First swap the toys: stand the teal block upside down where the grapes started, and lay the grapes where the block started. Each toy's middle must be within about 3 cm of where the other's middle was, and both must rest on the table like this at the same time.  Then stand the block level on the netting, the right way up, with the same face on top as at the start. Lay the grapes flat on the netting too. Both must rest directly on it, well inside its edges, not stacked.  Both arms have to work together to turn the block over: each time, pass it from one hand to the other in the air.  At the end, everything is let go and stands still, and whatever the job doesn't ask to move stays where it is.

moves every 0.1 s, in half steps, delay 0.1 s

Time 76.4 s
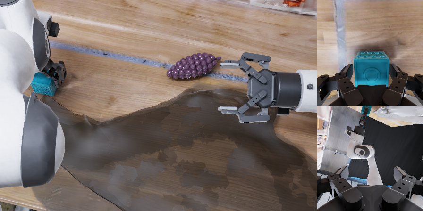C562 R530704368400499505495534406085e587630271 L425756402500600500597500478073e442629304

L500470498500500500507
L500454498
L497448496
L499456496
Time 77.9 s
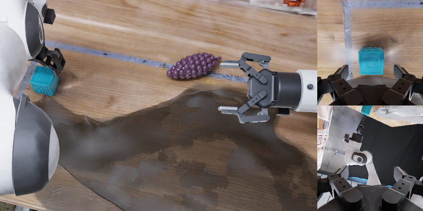C562 R530704368400499505495534406085e587630271 L425744402500600500597500477085e442624300

L502540502
L503534504
L501520504
L499518504
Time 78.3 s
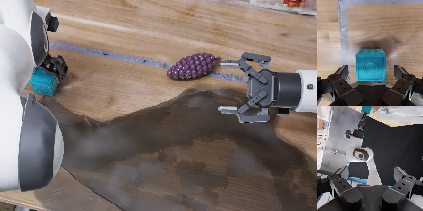C562 R530704368400499505495534406085e587630271 L425751402499600500597501478085e443626302

L500518502
L503518504
L503512504
L503510504
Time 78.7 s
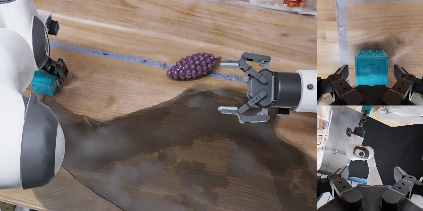C562 R530704368400499505495534406085e587630271 L425754402499600500597501478085e443628304

L500514502
L500514502
L500508502
hold
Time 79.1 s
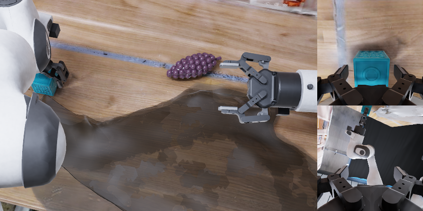C562 R530704368400499505495534406085e587630271 L425757402499600500597501478085e443629305

hold
hold
hold
L502500502500500500460
L502500502500500500460
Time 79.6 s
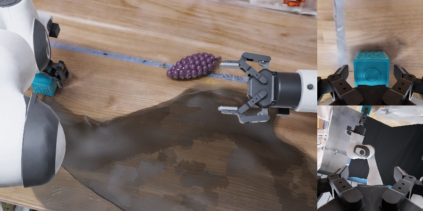C562 R530704368400499505495534406085e587630271 L425757402500600500597500478083e442629305

L500500500500500500460
L500500500500500500460
L500500500500500500460
L500500500500500500460
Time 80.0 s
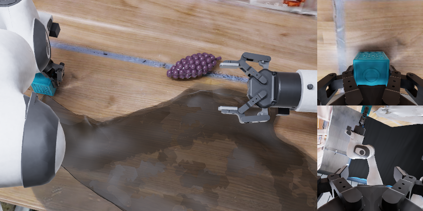C562 R530704368400499505495534406085e587630271 L425757402500600500597500477051e442629305

L500502500500500500460
L500502500500500500460
L504468497500500498490
L507436496499500496490
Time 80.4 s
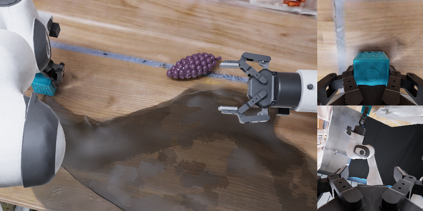C562 R530704368400499505495534406085e587630271 L425756402500600500597500477051e442628304

L528408488499502486490
L543410479500502478490
L554444475500502471490
L554466475502504471490
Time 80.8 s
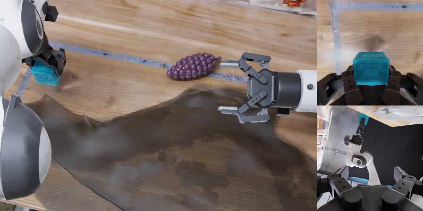C562 R530704368400499505495534406085e587630271 L432739400512599500597488477051e440620297

L558478476502504471490
L560476476502502469490
L560472476502502469490
L558476476502502469490
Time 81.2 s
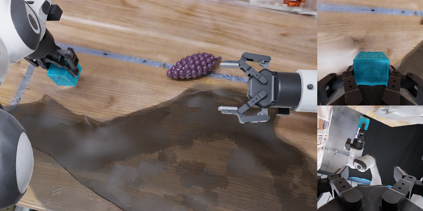C562 R530704368400499505495534406085e587630271 L445733395533594501591468474051e437615292

L560478476500502469490
L562476475502504467490
L558474476502504467490
L558474474502502469490
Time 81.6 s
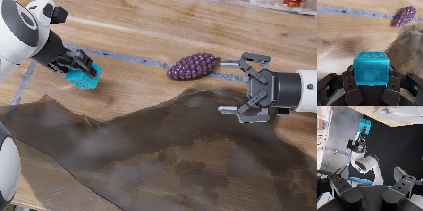C562 R530704368400499505495534406085e587630271 L458728390554584500581448472051e434612289

L558474476502502469490
L563474477502502469490
L558474476500502469490
L556474476500502469490
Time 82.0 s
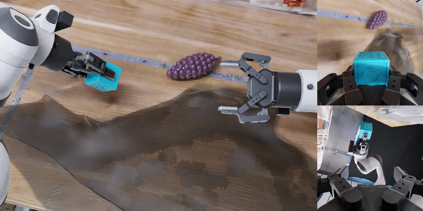C562 R530704368400499505495534406085e587630271 L471723385572569499566431470051e433611288

L558474476502502469490
L558474476502502469490
L558476476502502469490
L558474476502502469490
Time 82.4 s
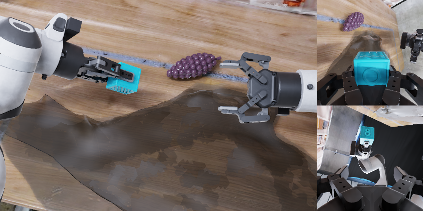C562 R530704368400499505495534406085e587630271 L483717380586551498548418468051e432611287

L557476478502502469490
L559476478500502469490
L559474478500502469490
L558476476502502469490
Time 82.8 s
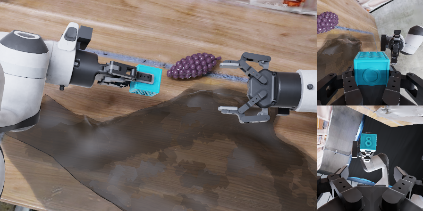C562 R530704368400499505495534406085e587630271 L496711375595531497528410467051e431612289

L557478478502502469490
L557480480500502471490
L562482483500500478490
L566484485500500482490
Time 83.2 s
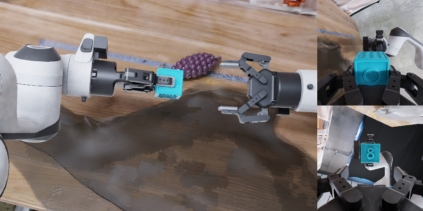C562 R530704368400499505495534406085e587630271 L508706371599510495507406466051e432614291

L561490488500500488490
L554496493500500492490
L545498499
L538498498500500498490
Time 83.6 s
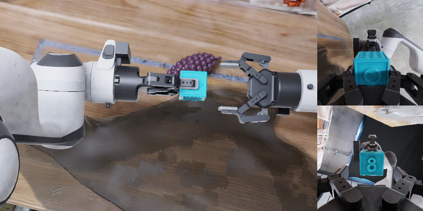C562 R530704368400499505495534406085e587630271 L520704368600501495499406466051e434616293

L531502500
L523504502
L521504502
L522502500
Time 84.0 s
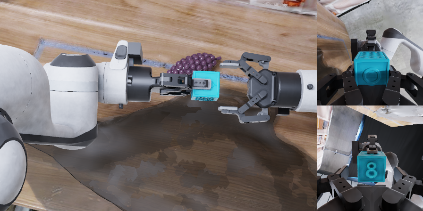C562 R530704368400499505495534406085e587630271 L526704368600500495498406466051e436616294

L518502500
L515502501
L511502502
L513502502
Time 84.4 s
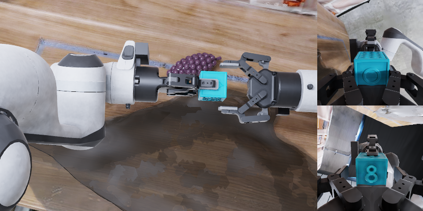C562 R530704368400499505495534406085e587630271 L530704368600500495498406466051e437616294

L515504501
L515504501
L508504500
hold
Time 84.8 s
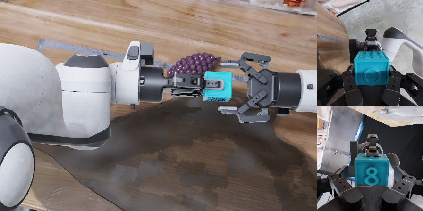C562 R530704368400499505495534406085e587630271 L532704367600500495498406466051e438617294

hold
hold
R500500500500500500460
R500500500500500500460
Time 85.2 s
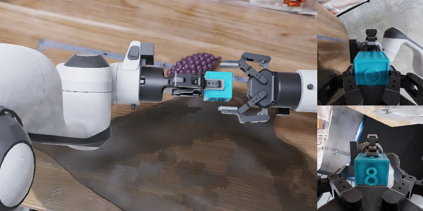C562 R530704368400499505495534406083e587630271 L532704368600500495499406466051e438617294

R500500500500500500460
R500500500500500500460
R500500500500500500460
R500500500500500500460
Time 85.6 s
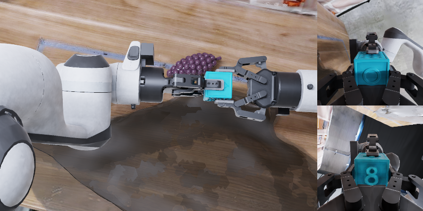C562 R530704368400499505495534406053e587630271 L532704368600500495499406466051e438617294

R500500502500500500460
R500500502500500500460
R500500502500500500460 L500500500500500500534
L500500500500500500534
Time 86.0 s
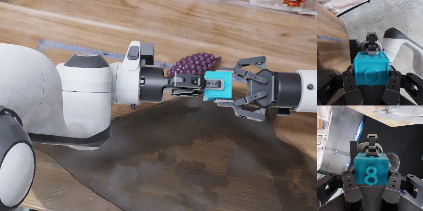C562 R530704368400499505495534406051e587630271 L532704368600500495499406466051e438617294

L500500500500500500534
L500500500500500500526
R520500498 L484500501500500500516
R538500496 L470500502500500500507
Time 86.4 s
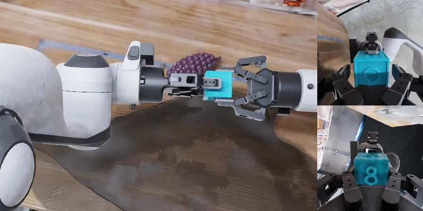C562 R530704368400500505495534406051e587630270 L532704368600500495499406466082e438617294

R553508489500500490490 L452500504502502502500
R552516483500500480490 L444500503503502505500
R524522479498500468490 L459506510506504511500
R504524477496500462490 L476510515507506517500
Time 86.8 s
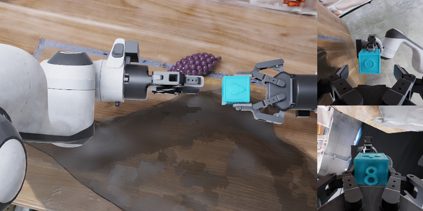C562 R540707366401509506498534406051e588628268 L523705369600503495501407464085e436616294

R493532473498500458490 L497516525511508524500
R499534474498500460490 L500518531514508528500
R505532473498500460490 L500520531514508530500
R505532473498500460490 L498522529514508530500
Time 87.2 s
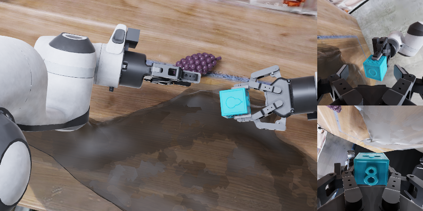C562 R541713361408538505508531405051e580618263 L521708375597521491515412455085e438616293

R501530473498500460490 L498522531514508530500
R501530473498500460490 L500520533514508530500
R505532473498502460490 L498522533514508530500
R505532473498502460490 L498522533514508530500
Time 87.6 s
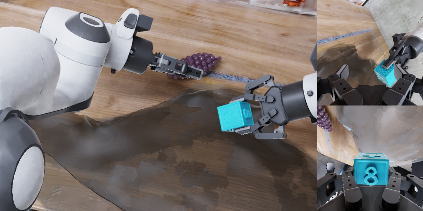C562 R541720357423563504517526405051e572611257 L521713381590543489530423444085e442616294

R504530471498500460490 L497522533514508530500
R505530473498500460490 L498522533514508530500
R507530474498500460490 L498522533514508530500
R507530472498500460490 L497522535514508530500
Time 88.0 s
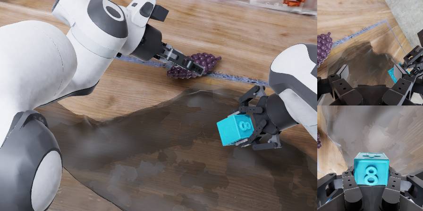C562 R542726352444583503523519405051e565606252 L521717388578562490541437434085e446618295

R507530472498502460490 L497522535514508530500
R507528474498502460490 L497522535514506530500
R507532474498500458490 L497522533514506530500
R509534474498500458490 L497520533516508529500
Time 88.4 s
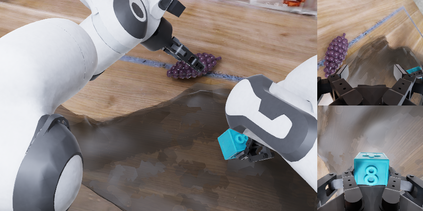C562 R542733347470595502528510404051e559604250 L520722395562578494549455425085e452621296

R509544476499500464490 L497520535514508530500
R510552480498502470490 L497520535514506530500
R508552490498502480490 L496518531513506526500
R505544497499500486490 L495514527513504522500
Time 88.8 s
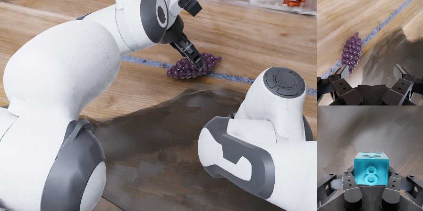C562 R543742342494600500529502404051e555605251 L520726402544590500551474418085e458624297

R504530499500500492490 L495512524510504520500
R505524497 L496510521508504519500
R504522499 L499510516507502515500
R504520499 L495510517507502513500
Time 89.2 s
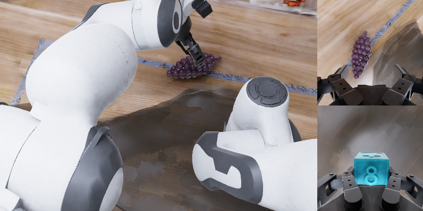C562 R544749341499600499529500404051e553608256 L520729406532595505551487415085e463627298

R502512500 L496504511504502507500
R502508500 L500502508503500505500
R502510500502500498490 L496504509504502507500
R502512500 L496506511504502509500
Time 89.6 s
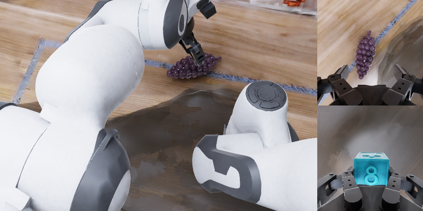C562 R544752341499600500529500404051e553609257 L519730408527596507550493414085e465629298

R502514500 L500506512504500509500
R502512500 L498504513506500509500
R502512500 L496504509506502509500
R502508500 L497504505
